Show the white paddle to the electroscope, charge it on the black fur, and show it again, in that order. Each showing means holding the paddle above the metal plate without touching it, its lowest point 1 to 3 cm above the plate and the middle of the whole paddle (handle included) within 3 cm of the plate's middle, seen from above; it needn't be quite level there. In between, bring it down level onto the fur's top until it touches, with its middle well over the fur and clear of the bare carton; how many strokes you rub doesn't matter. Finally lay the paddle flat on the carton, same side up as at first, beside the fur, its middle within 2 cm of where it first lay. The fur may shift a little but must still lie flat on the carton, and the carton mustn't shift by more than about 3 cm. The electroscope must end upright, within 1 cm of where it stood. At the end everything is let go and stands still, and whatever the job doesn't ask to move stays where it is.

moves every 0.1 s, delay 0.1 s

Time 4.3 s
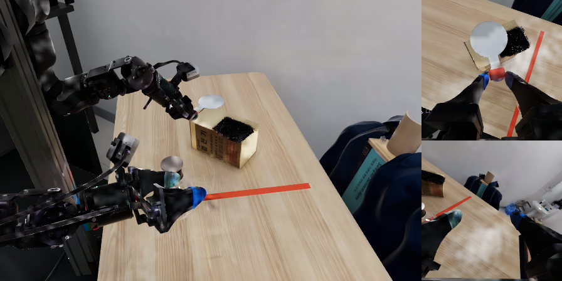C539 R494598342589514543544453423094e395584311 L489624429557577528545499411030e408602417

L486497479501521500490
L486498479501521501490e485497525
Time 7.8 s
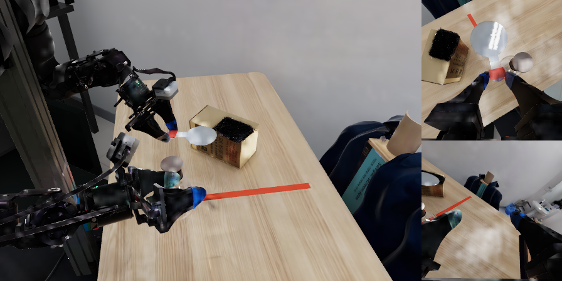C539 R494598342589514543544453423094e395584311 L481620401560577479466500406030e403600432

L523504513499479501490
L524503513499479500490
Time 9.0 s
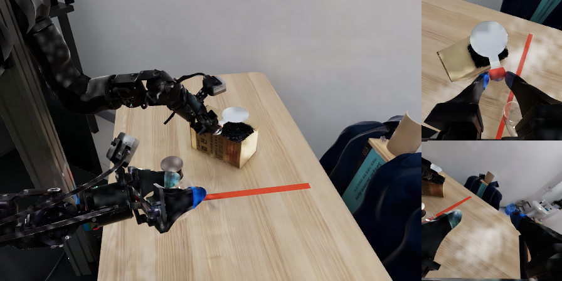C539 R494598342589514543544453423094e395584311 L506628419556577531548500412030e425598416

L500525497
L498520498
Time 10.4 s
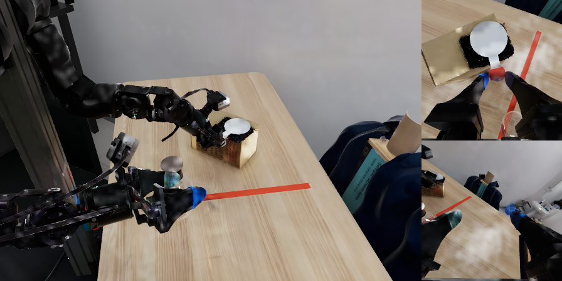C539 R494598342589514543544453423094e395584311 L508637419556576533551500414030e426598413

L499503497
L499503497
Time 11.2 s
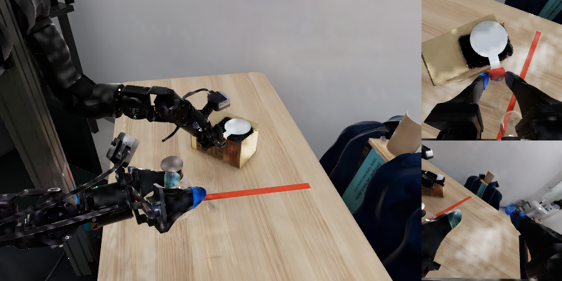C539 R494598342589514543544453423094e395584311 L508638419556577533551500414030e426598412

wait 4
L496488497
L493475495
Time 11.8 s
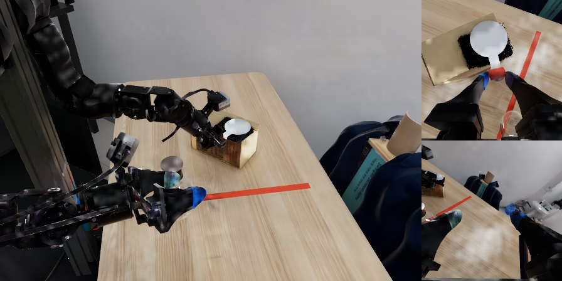C539 R494598342589514543544453423094e395584311 L508637418554578532551499414030e426598412

L489464493501507498490
L487457493503512496490
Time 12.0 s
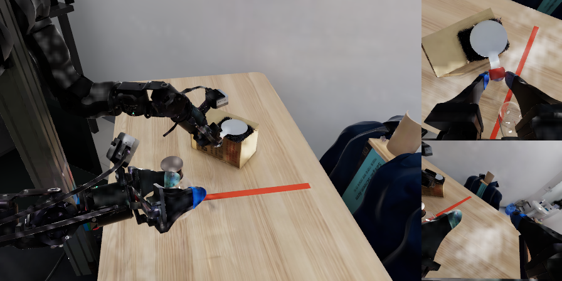C539 R494598342589514543544453423094e395584311 L505633415553580528549498413030e425598413

L484466493503515496490
L483476492502517496490
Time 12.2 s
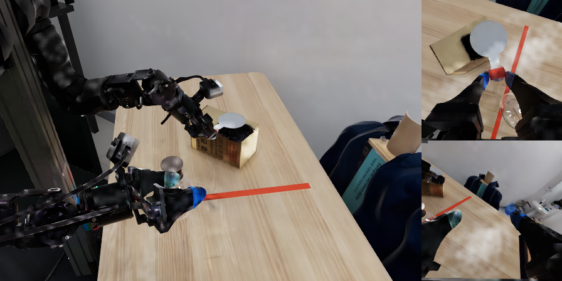C539 R494598342589514543544453423094e395584311 L502625413556580523540498408030e423599415

L481485494503518497490e479505512
L482489493503518497490e479504514
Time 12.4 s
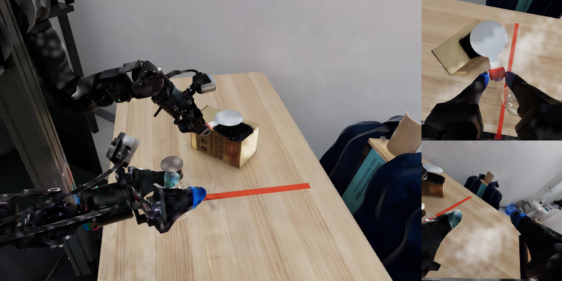C539 R494598342589514543544453423094e395584311 L498622410559579516528498404030e419600418

L482493492501518498490
L482494493502518498490
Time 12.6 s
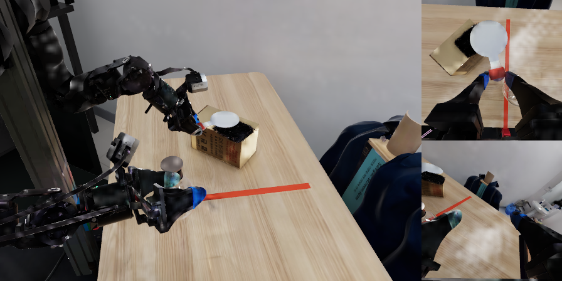C539 R494598342589514543544453423094e395584311 L494620408561579507514498401030e415601420

L482495494502518497490
L482496493502519497490
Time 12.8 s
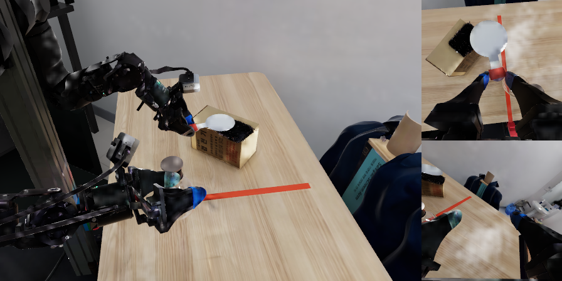C539 R494598342589514543544453423094e395584311 L490620405562579499501498400030e412601424

L483497494502519497490e486496526
L483496493502519497490e488495526
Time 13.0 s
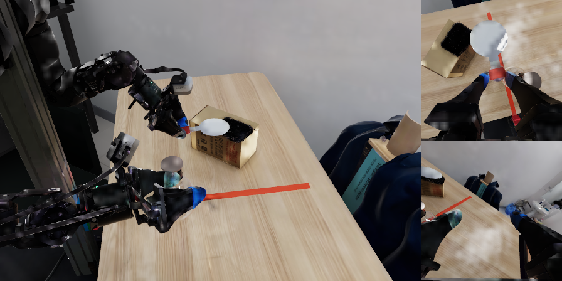C539 R494598342589514543544453423094e395584311 L486620403561579489486497401030e409601428

L483497493503519497490
L483497491502518497490
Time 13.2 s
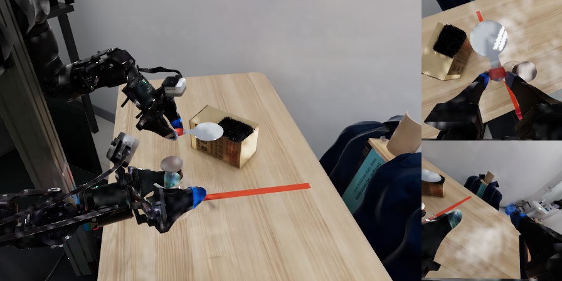C539 R494598342589514543544453423094e395584311 L483619401559579481472498404030e407600432

L482499488501516497490
L482500485501515497490
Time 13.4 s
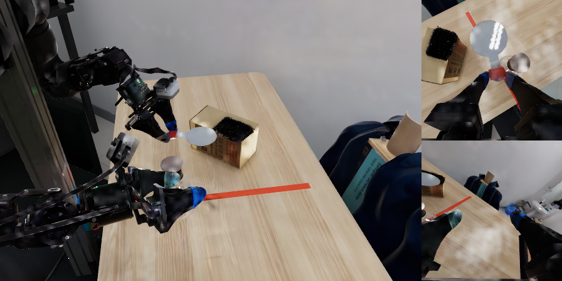C539 R494598342589514543544453423094e395584311 L478619397556578473458498409030e404599436

L480503480501512498490
L481504477500510498490
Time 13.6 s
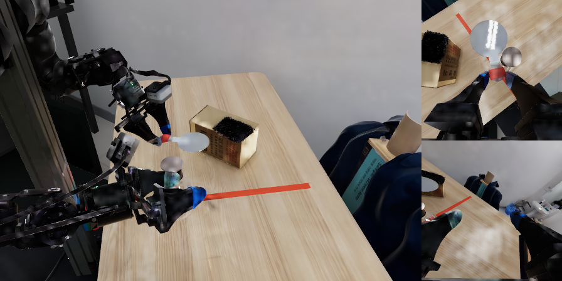C539 R494598342589514543544453423094e395584311 L475620395554578469452499412030e403598437

L485503478500506498490
L490502483
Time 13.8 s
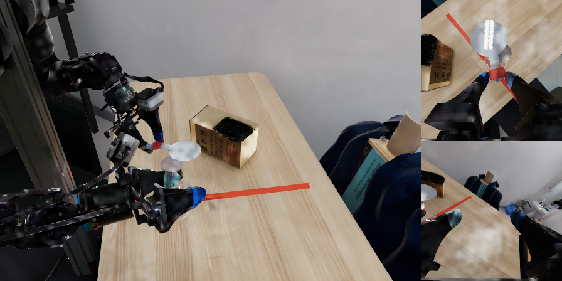C539 R494598342589514543544453423094e395584311 L471622390552579466446499416030e401598436

L496498489
L500496495
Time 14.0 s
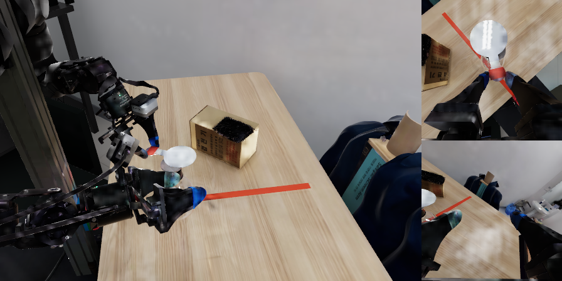C539 R494598342589514543544453423094e395584311 L469623388551579466445500416030e400598435

L503495499
L503495499
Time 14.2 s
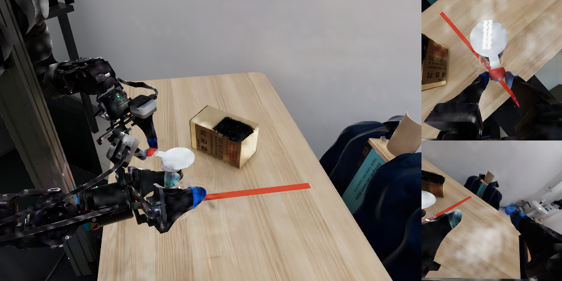C539 R494598342589514543544453423094e395584311 L468623387551579466445499416030e399598435

L503496499
L502497499
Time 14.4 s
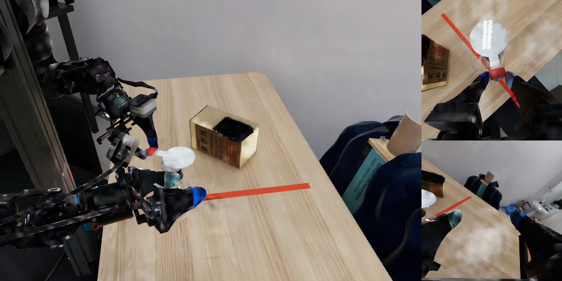C539 R494598342589514543544453423094e395584311 L469622387552578466445500416030e399598435

hold
hold
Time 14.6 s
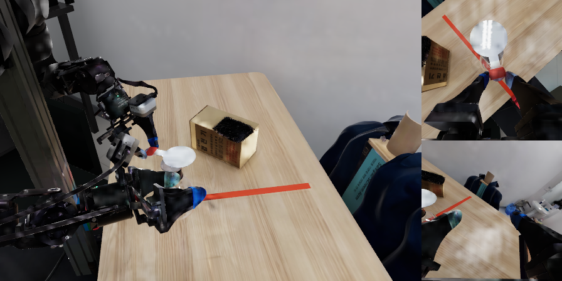C539 R494598342589514543544453423094e395584311 L469622387553578466445500416030e399598435

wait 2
L507497513500499500490
L513494526500497500490
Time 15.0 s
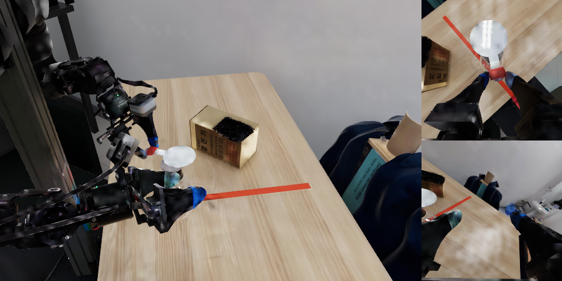C539 R494598342589514543544453423094e395584311 L469622387552578465445499416030e399598436

L519495538502489499490
L520498541502483499490
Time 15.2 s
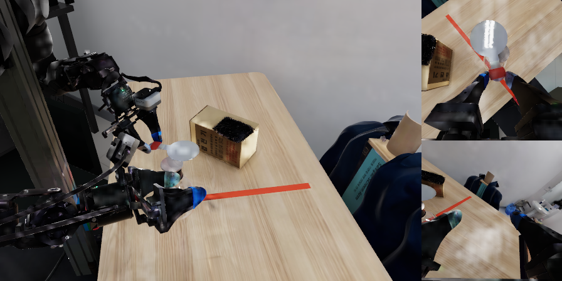C539 R494598342589514543544453423094e395584311 L472621392554577467449498414030e400598437

L516502534501480500490
L512505529501478501490
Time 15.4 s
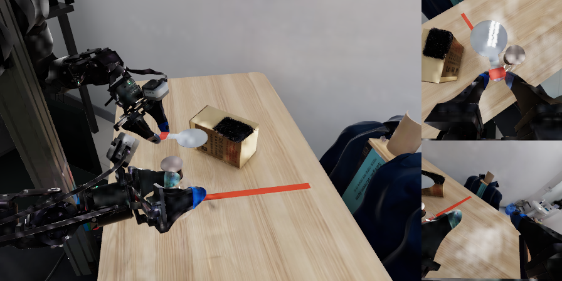C539 R494598342589514543544453423094e395584311 L476620400559577474461500408030e400598437

L510506524500479501490
L509507522499479501490
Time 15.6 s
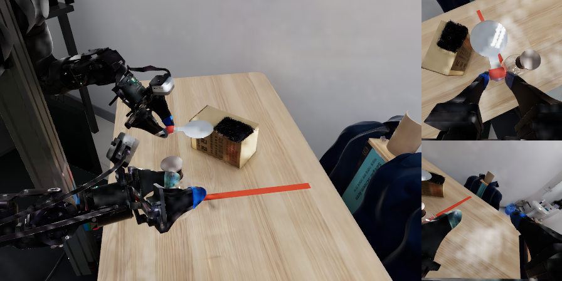C539 R494598342589514543544453423094e395584311 L478620406562577484475500403030e400598436

L510507522500479501490
L510507521500479501490
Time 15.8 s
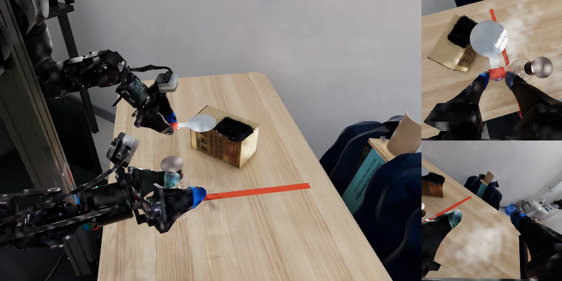C539 R494598342589514543544453423094e395584311 L481622412564577497494500400030e400599433

L510506521499479501490
L511504522499479500490
